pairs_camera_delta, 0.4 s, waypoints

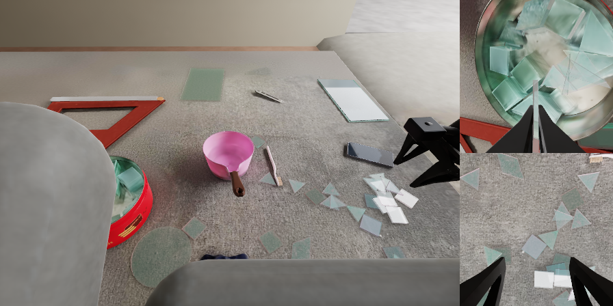R 376 39 480, -43 64 64, -4 -72 69, 59. L -407 65 525, 39 42 82, -51 84 -19, 4. Base. Camera 603, 0 -70 -72

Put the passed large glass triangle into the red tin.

R: position x=+1 y=+0 z=+0 grip=+1 | L: position x=-9 y=+1 z=+0 rotation rx=-0.3 ry=-0.8 rz=-0.9 grip=-4 | base forward=+0 left=+0 turn_left=+0.0
